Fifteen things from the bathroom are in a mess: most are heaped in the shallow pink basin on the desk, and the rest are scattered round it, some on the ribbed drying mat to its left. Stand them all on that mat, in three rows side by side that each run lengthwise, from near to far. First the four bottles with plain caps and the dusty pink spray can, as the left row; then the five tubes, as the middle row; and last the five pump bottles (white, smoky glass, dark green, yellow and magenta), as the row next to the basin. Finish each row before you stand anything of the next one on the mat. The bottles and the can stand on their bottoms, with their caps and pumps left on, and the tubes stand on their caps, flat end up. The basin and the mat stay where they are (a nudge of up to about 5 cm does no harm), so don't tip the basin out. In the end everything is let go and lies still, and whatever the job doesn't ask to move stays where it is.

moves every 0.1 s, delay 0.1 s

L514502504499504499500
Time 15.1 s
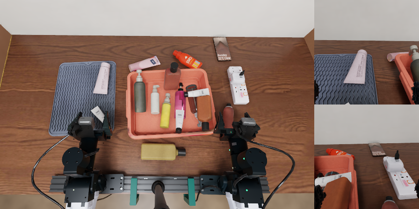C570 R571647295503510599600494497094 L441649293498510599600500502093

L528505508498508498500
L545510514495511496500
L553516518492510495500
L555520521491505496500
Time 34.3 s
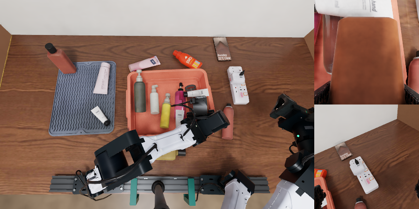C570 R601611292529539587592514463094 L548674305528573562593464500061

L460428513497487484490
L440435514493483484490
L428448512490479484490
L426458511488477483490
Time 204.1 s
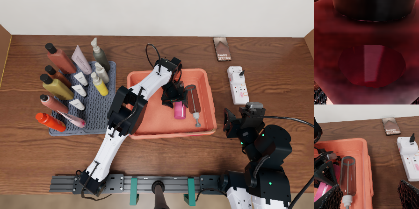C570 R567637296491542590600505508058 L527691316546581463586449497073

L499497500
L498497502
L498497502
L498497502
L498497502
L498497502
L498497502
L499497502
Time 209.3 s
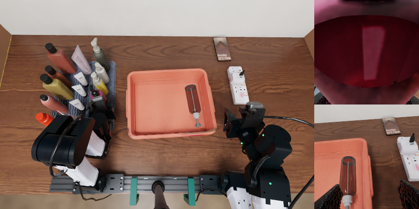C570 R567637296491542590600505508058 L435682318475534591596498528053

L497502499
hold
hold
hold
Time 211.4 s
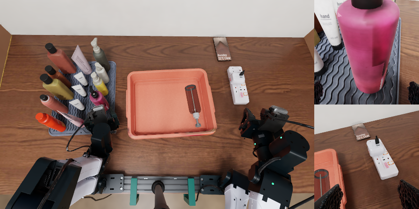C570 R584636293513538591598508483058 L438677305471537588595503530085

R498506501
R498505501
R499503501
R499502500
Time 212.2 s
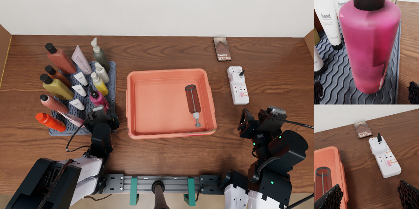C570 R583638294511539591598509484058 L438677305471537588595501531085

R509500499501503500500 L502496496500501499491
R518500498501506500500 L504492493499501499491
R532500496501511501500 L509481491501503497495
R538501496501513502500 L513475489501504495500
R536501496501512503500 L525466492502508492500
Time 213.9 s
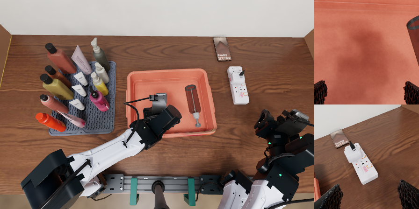C570 R600638292527538588593514465058 L508668306515573567598482497077

L587504517485490490500
L574503515488491491500
L561504512490491492500
L537502508494494493500
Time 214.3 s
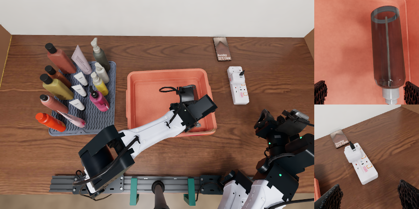C570 R600638292527538589593514465058 L533670311513582556597479508077

L522501506497496494500
L511501503498498496500
L509501503499499497500
L508503503
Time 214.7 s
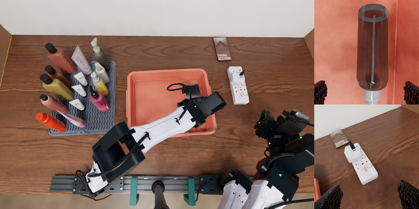C570 R600638292527538589593514465058 L538670312514583554596475513077

L508503503
L507502502
L504501501
L502500501
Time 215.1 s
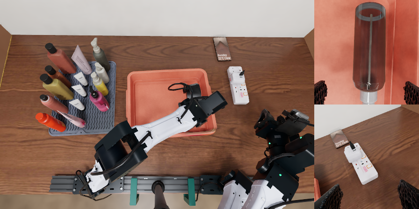C570 R600638292527538589593514465058 L539671313515583553596474513077

hold
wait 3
L502509508
L504519514
L504528518
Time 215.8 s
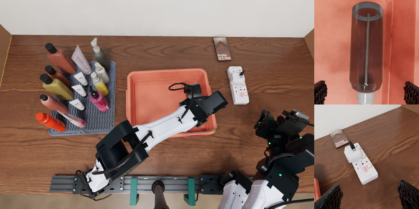C570 R600638292527538589593514465058 L541672314516583554595473513077

L501532521
L500529523
L502527522
L502522518
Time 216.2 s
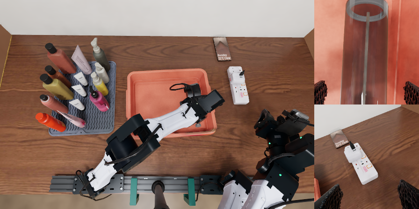C570 R600638292527538589593514465058 L543683320516583553595473515077

L501518515
L499512512
L499507510
L498503508
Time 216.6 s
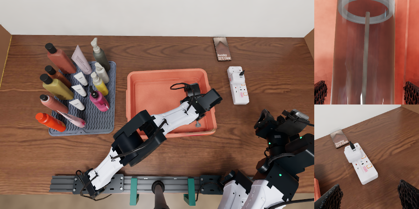C570 R600638292527538589593514465058 L544689323516583553595473514077

L498501506
L497501505
L497501505
L497501504
L496501504
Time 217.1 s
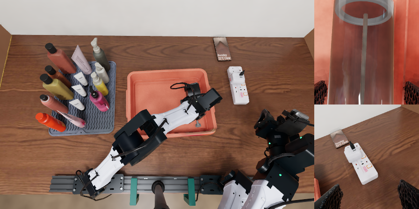C570 R600638292527538589593514465058 L544690324516583553595473514077

L497501504
L498501502
hold
hold
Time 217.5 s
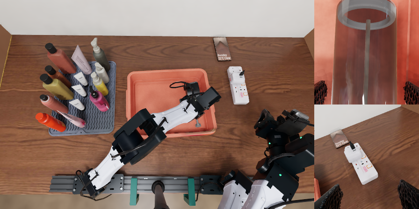C570 R600638292527538589593514465058 L544690325516583553596474513077

hold
L500500499500500500460
L500500500500500500460
L500500500500500500460
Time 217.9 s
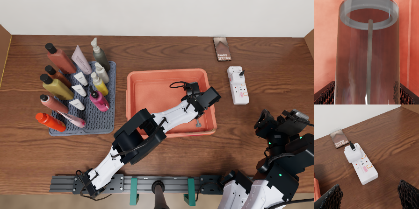C570 R600638292527538589593514465058 L544690325515583553596474513055

L500500499500500500460
L500500499500500500460
L500500499500500500460
L500486499
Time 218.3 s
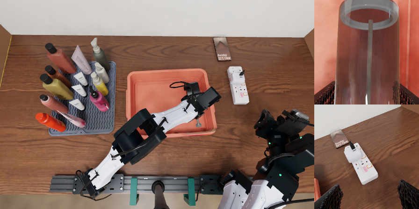C570 R600638292527538589593514465058 L544690325516583553596474513055

L500472499
L498454500500501501490
L498436502502501500490
L485424507507508504490
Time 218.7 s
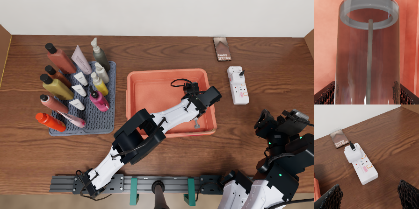C570 R600638292527538589593514465058 L541689323510587548597482514055

L472414512512514507490
L452408511514522515490
L436410508515528523490
L429424498514533531490
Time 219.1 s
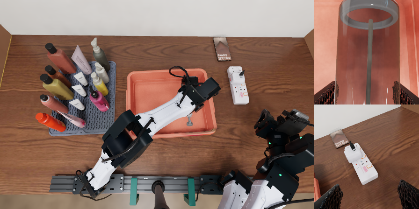C570 R600638292527538589593514465058 L531673323507588548600494498055

L430438491514536536490
L435448484512538538490
L437452480511539539490
L438455480511539540490
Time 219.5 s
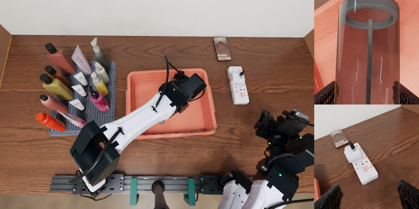C570 R600638292527538589593514465058 L512660317496586552589527462055

L438458479511539540490
L437464479509538542490
L436468479508536543490
L436473479506535545490
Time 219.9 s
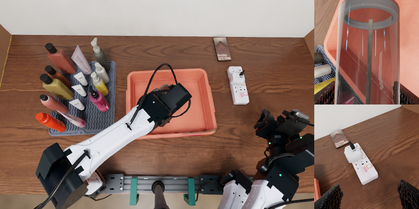C570 R600638292527538589593514465058 L496653308488581558550555433055

L435476480505534545490
L435480480503533546490
L434484480502531548490
L433488481500529549490
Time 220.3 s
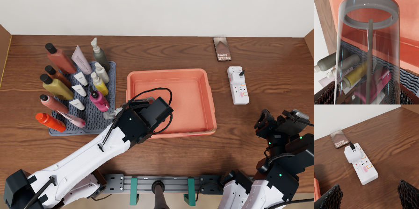C570 R600638292527538589593514465058 L478651299479575562497563423055

L432491482498527551490
L428500488495522552490
L426508492493518554490
L428524503490509551490
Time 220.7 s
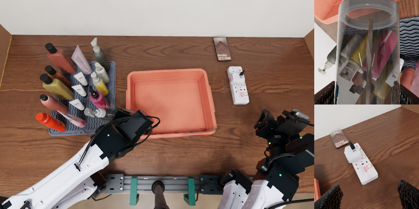C570 R600638292527538589593514465058 L459654292464568564450544426055

L432534510488502548490
L445536509489499539490
L456535503490498532490
L472526499494499521490
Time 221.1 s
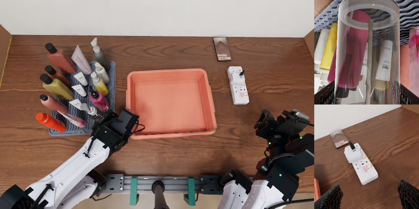C570 R600638292527538589593514465058 L441669296443558558436513424055

L481521497498499515490
L487512496501498511490
L488506495502498509490
L488502494502497507490
